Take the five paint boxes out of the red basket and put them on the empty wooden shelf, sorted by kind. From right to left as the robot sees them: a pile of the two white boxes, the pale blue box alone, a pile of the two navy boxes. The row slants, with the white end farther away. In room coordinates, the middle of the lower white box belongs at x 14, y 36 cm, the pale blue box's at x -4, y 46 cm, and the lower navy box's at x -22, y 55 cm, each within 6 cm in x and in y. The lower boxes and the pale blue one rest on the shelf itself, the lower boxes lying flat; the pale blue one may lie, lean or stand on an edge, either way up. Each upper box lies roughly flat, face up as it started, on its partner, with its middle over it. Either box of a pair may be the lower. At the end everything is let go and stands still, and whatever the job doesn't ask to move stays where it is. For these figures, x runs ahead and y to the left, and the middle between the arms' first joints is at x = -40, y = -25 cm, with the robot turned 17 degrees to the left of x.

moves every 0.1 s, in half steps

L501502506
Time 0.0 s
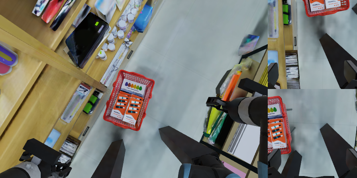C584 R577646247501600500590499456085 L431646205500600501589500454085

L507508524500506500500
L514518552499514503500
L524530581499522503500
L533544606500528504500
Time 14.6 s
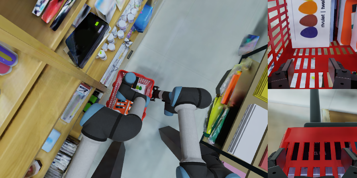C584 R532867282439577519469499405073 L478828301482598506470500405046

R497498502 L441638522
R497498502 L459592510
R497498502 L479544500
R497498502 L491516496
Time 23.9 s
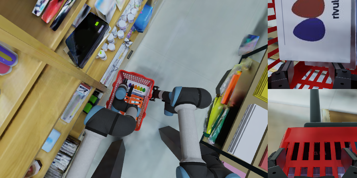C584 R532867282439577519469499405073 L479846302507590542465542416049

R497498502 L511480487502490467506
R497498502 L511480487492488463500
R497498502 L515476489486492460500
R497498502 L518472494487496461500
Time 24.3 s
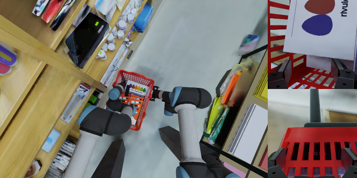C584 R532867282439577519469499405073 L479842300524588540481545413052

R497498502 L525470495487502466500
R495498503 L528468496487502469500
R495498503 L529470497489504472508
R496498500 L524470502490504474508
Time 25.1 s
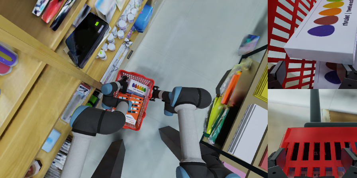C584 R532867282439577519469499405073 L487832301549582529487540409070

R497498502 L526482508506516499510
R497498502 L526482508507518500505
L527484507510522501507
L528486505511524503500
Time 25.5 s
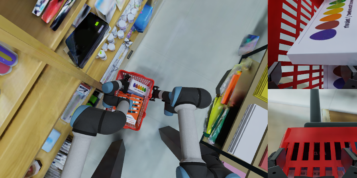C584 R532867282439577519469499405073 L491829301553581527477544413078

L532488503512528505500
L531488501511532507500
L530490496512538509500
L529490495512540509500
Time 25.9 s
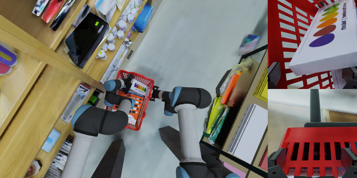C584 R532867282439577519469499405073 L497828301554581522458548423080

L528492493514542508500
L527494491512542509500
L525494491512542509500
L524494489511542507500
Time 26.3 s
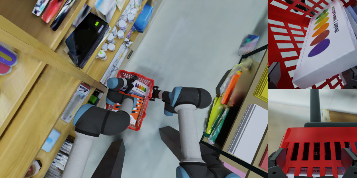C584 R532867282439577519469499405073 L501826299554583514437551441080

L514498492507528505500
L514498492506526503500
L514496492507528505500
L514494492508528502500
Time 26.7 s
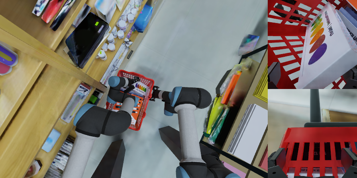C584 R532867282439577519469499405073 L504826298554584508426551456080

L511496491508526502500
L508496491508526502500
L508496491506528503500
L507496489506528503500
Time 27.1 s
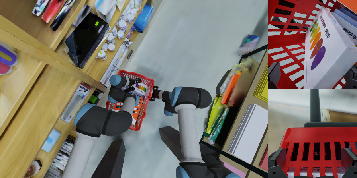C584 R532867282439577519469499405073 L506825296553584503419552471080

L506498487505526501500
L505496488505526501500
L502498492503518501500
L502498492503518501492
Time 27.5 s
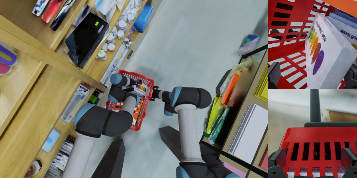C584 R532867282439577519469499405073 L506825294553585498416552484080

L503498494504520500492
L503496494504522500492
L501496495504520500500
L502496496503514501500
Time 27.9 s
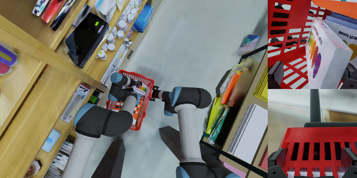C584 R532867282439577519469499405073 L506824292552585493415552496072

L501496497504514500494
L501498497504514500494
L500498496504516500495
L499498494503516501500
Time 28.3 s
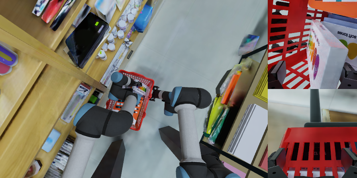C584 R532867282439577519469499405073 L507824292551585490415552505066

L500498496503516501500
L500498496502512499500
L499500498502514499494
L498498497503514498494
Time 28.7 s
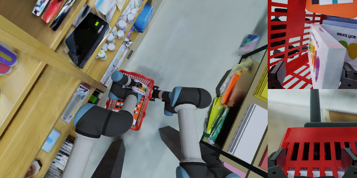C584 R532867282439577519469499405073 L507824291551585487416552513063

L498498497504518500494
L497498495503516498500
L497498495502518499500
L496498498502512499500
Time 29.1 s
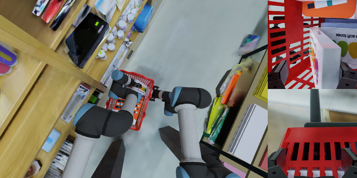C584 R532867282439577519469499405073 L506823289550585483418553522060

L498500501503506501460
L499500503502500499460
L498500501500500500460
L497502499500500500460
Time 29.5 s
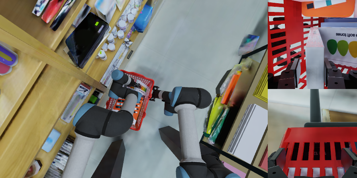C584 R532867282439577519469499405073 L506823290550585483418553524025

L497502499500500500470
L498500501500500500480
L499502498500500500482
L500502500500500500483
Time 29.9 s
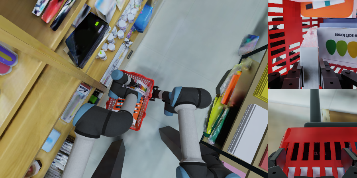C584 R532867282439577519469499405073 L506823290550585483418552524016

L500500500500500500484
L501502497498500501484
hold
hold
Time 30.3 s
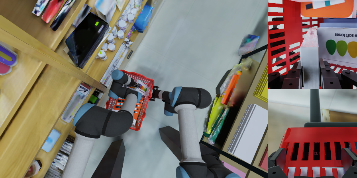C584 R532867282439577519469499405073 L506823290549585483418552524016

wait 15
L499494503
L497476511498496504490
L493450520496488509490
L488416532495482515490
L482386538493476520490
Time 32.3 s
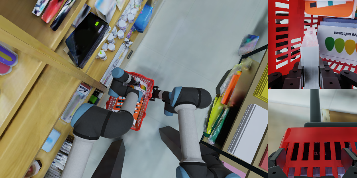C584 R532867282439577519469499405073 L505814293545588484413547516015

L476358539492470526490
L468336537492464530490
L460314530494460534490
L449296520495456535490
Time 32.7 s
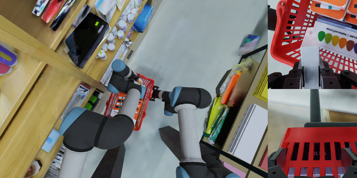C584 R532867282439577519469499405073 L499786298531594487405530493015

L439280503496450537490
L429270485499446538490
L418266466501444538490
L407264447506442538490
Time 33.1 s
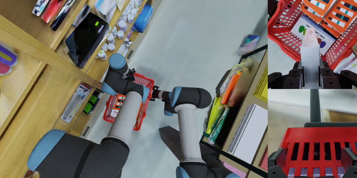C584 R532867282439577519469499405073 L486746295510599493408506460015

L396268428509442539490
L388276410513440539490
L382288395516440537490
L378302383521440536490
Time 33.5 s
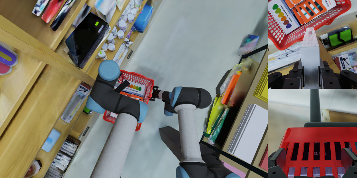C584 R532867282439577519469499405073 L466707278487599500430491429015

L375322376524444534490
L377342370525446532490
L379362369528450528490
L385382372528454525490
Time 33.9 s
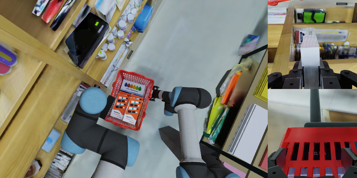C584 R532867282439577519469499405073 L444680255467594507459493409015

L391402378530458524490
L401420388528462521490
L414436402526468517490
L426452416522474515490
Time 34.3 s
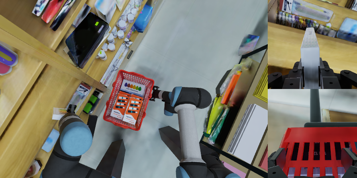C584 R532867282439577519469499405073 L427665236453587513481505402015

L441464433520478511490
L455476450515484510490
L472486468510490506490
L487494485
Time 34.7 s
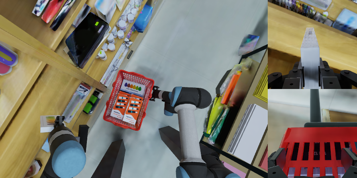C584 R532867282439577519469499405073 L420661228447583516490513401015

L494498494
L496500498
L496500498
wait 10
L499500505502498499490
L496506521506492503490
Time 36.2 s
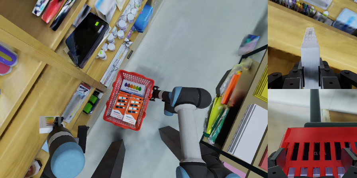C584 R532867282439577519469499405073 L419661228447583516491514401015

L493512543516484507490
L489520569523476512490
L484526588533470513490
L480536602538466515490
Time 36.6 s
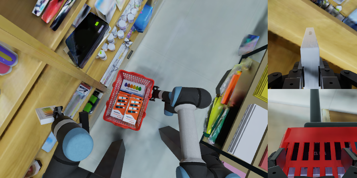C584 R532867282439577519469499405073 L416665240438576520504529404015

L477544608547462517490
L474552612552460518490
L471560609557458518490
L468568601561460518490
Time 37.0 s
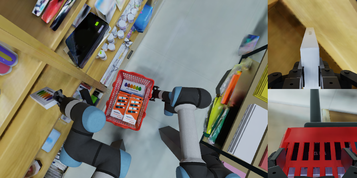C584 R532867282439577519469499405073 L411675259424560525521559422015

L467572591563462517490
L467576579564466519490
L466576566563470517490
L469574550560476516490
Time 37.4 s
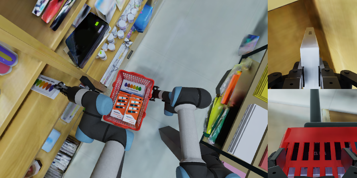C584 R532867282439577519469499405073 L405688272413540529526587457015

L473568537555480512490
L476562526548484512490
L479552516540488509490
L485540511530492508490
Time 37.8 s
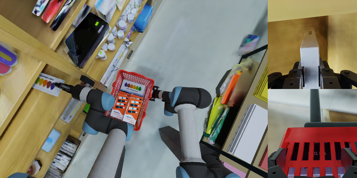C584 R532867282439577519469499405073 L400699276408525530522597486015

L492526507519494505490
L498512504510498501490
L499506503
hold
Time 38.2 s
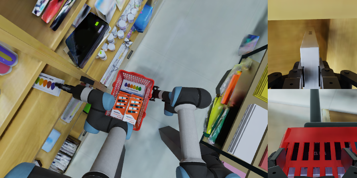C584 R532867282439577519469499405073 L400701277407522530521598493015

L501504502
hold
hold
hold
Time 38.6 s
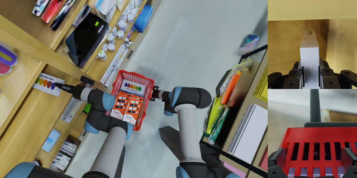C584 R532867282439577519469499405073 L400701277407522530521598493015

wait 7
L498508501
L495516503
L492522502
L492522502
